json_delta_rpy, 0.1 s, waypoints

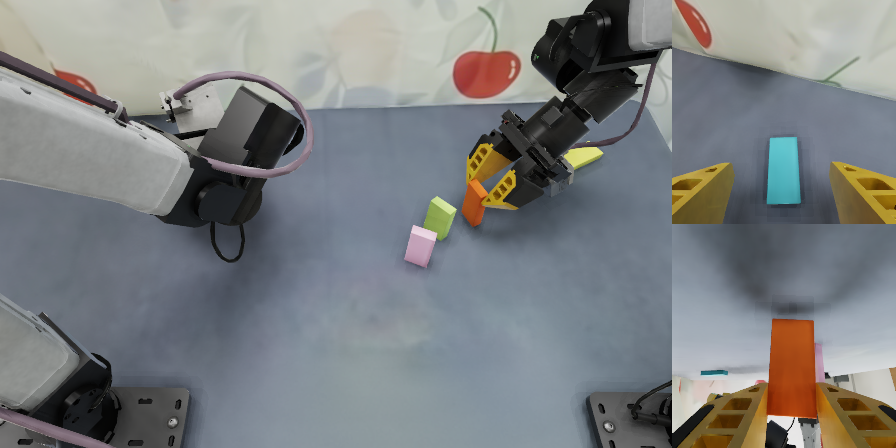R 273 -129 65, -27 62 -73, -92 -38 2, 28. L 319 230 70, 76 38 -53, 44 -90 -1, 62. Camera -101 58 537, 56 0 -83, 1 -100 1

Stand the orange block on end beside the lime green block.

{"right": {"position": {"x": 6.4, "y": 4.4, "z": 7.4}, "rotation": {"roll": 2.4, "pitch": 0.2, "yaw": -0.8}, "grip": 0.00}, "left": {"position": {"x": 0.0, "y": -0.8, "z": 0.8}, "rotation": {"roll": -0.1, "pitch": -0.1, "yaw": -0.6}}}
